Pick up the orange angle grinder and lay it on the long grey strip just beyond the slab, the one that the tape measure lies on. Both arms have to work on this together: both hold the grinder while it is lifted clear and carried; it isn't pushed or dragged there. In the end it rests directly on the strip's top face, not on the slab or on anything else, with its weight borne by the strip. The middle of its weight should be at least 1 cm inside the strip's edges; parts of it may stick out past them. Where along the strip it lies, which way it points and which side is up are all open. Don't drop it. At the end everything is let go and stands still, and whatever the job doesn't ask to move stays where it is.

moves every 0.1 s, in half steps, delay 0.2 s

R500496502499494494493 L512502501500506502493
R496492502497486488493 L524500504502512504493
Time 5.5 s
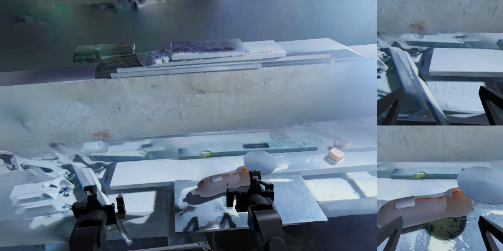C540 R541661361489535593599503511099e564673246 L427662351489537592599501511099e430673235

R501486508496480480500 L543502508501520506500
R499488512496474476500 L551506509501526508500
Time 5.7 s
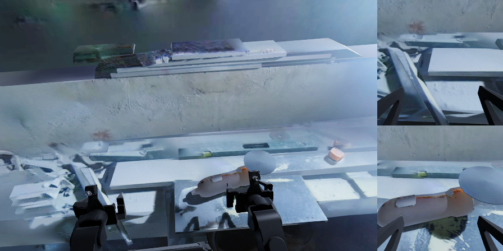C540 R540661361487536592599501514094e565673247 L429661352491537593600501509095e430673235

R495490512496472476500 L553508509501528508500
R495498508492472475500 L551508509501526510500
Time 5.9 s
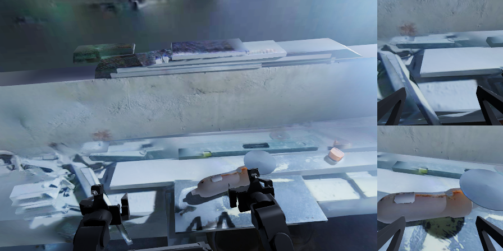C540 R541660362483539590597493521092e571671250 L434662352498536593600503501092e428673235

R495502510492472475500 L553506511501526510500
R499504512495472473500 L553500515503528510500
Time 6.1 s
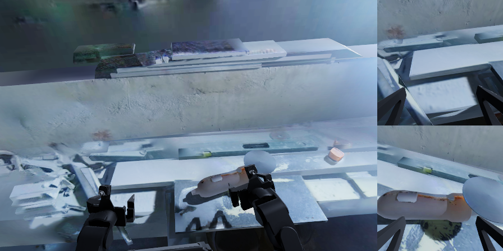C540 R540658363477542588594485532092e578669253 L440663353507537593599506491092e426672235

R499508512493472473500 L551496517505528509500
R499510510493472473500 L549500517503526508500
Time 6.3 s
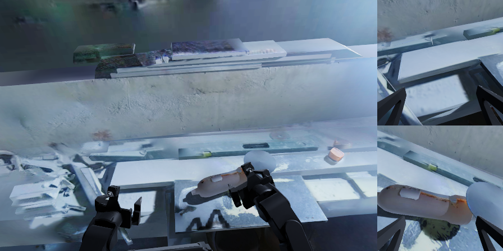C540 R540658363473545585590479539092e582667257 L444664353513537592598508483092e424672236

R497508512493472473500 L551502515503526510500
R499510510491474473500 L553500515503528510500
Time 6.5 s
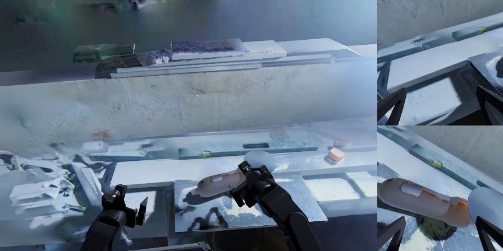C540 R539659364468551580580470551092e590662262 L451664354523536590595512471092e421671239

R499510512492474475500 L551500515503526510500
R501510510492474475500 L549502517503526508500
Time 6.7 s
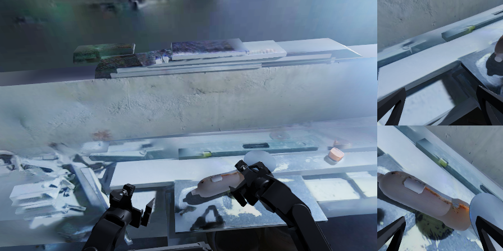C540 R539659365465556575571464560092e594658267 L457665355531537588591515461092e419670242

R503514510493474473500 L553502515503528508500
R501512512493474473500 L549502517503526510500
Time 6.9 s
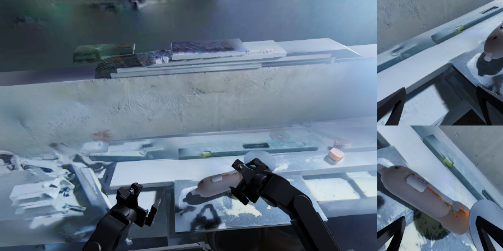C540 R538659366463561570561459568092e598654272 L463665355539537584586518453092e417670245

R501512510491474473500 L549502517503526510500
R501512510493474473500 L551502515503526510500
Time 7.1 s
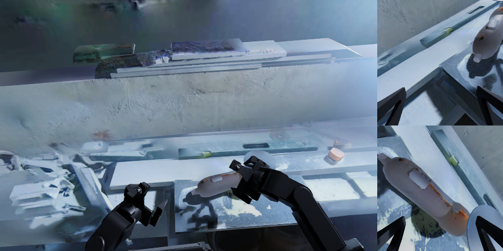C540 R538660367463566565550455574092e601650277 L469666356546538580580520444092e416669249

R503512512493474473500 L549504517501526510500
R503514510490474475500 L549504517501526508500
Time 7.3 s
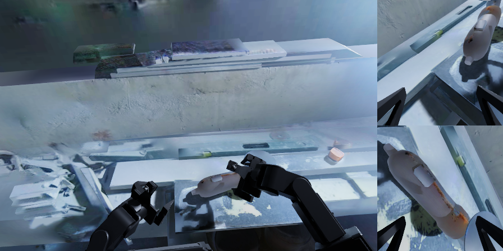C540 R538661368463570561541454579092e603647281 L473666357551538577575523438092e415668253

R503512512490474475500 L549504517503526508500
R505512511493474473500 L549506515503526510500
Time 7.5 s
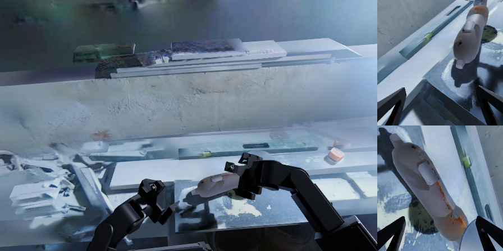C540 R537662369464576554524452584092e604642287 L480667358559540570566525430092e414666259

R503512510493474473500 L551506515501526510500
R505512511492478475500 L549502517501524508500
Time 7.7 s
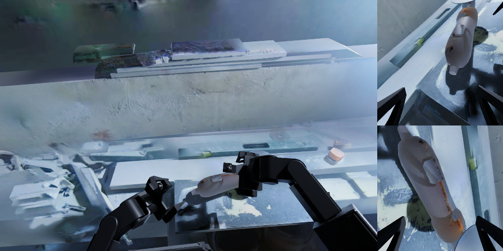C540 R537662369465580550514452587092e604639291 L484667358563541566560527425092e414665263

R505510511496488483500 L531500515502514504500
R501510506495490487500 L529500511502512504500
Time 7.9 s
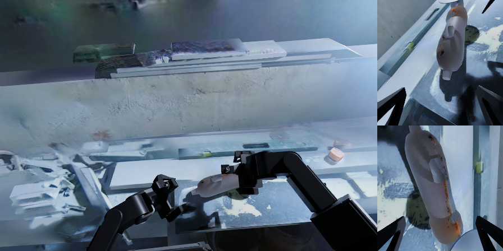C540 R537663370469585543497454589092e604635297 L490669359569544558549530418092e414663270

R498514500493486485500 L535500507502516504500
R499508506495488485500 L539492512504514502500
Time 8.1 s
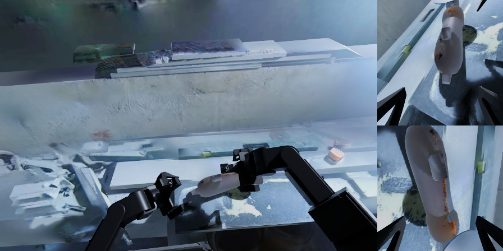C540 R538663371471586542493454589092e603633300 L491669360570545555546531417092e414662273

R495504506497490490500 L529490515504510502500
R494508503497492494500 L521496508502508502500
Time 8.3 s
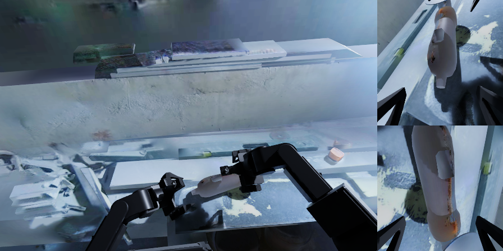C540 R538664371474589538484457589092e603630302 L495670360573546550540531414092e414660276

R492508501496494496500 L519498508502506502500
R496508502499494494500e502476516 L521494508502506502500
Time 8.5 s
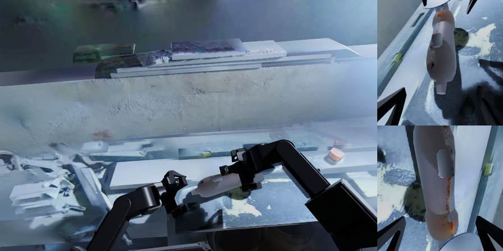C540 R538664372476590536480459589092e602629304 L497670360574547548536532413092e415659278

R494506501499492492500e502470520 L523494508502508502500
R506506503497492488500 L523490508504508500500
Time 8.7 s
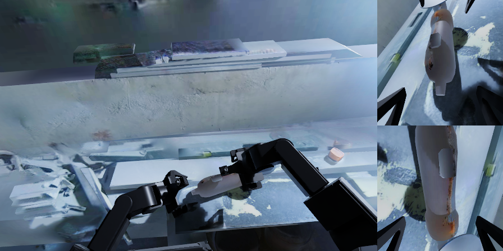C540 R538664372476591535477460589092e602628305 L498670360575547546535532412092e415659280

R510506503499496492500 L519492508504506500500
R506506503 L516494506
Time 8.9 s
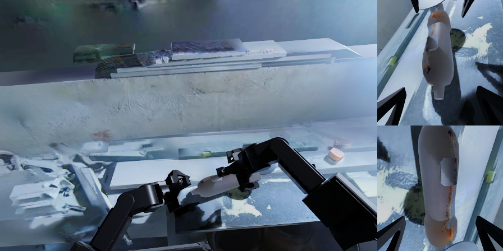C540 R536664372476591534473461588092e601626307 L500670361576548544532532411092e416658281

R502508498e504490504 L511494507
R500506498 L509492507
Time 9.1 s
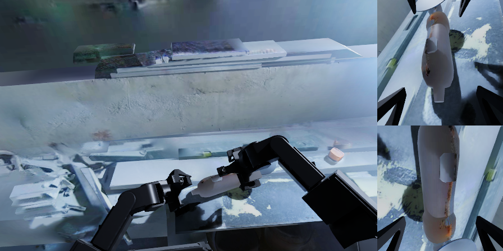C540 R537664372478592534472461588092e601624308 L501670361576548543530533411092e416658282

R506504499 L507492507
R504502500 L508490505
